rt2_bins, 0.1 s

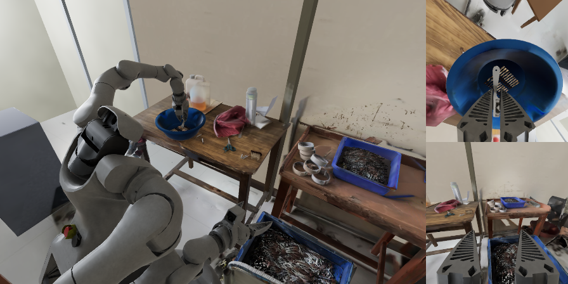R 341 -255 142, 94 1 -34, 1 -100 0, 119. L 624 535 130, 24 25 -94, -72 69 0, 18. Camera -147 -498 850, 59 57 -58, 70 -72 0

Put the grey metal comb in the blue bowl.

0 128 128 128 128 128 128 2 128 132 117 128 128 127 255
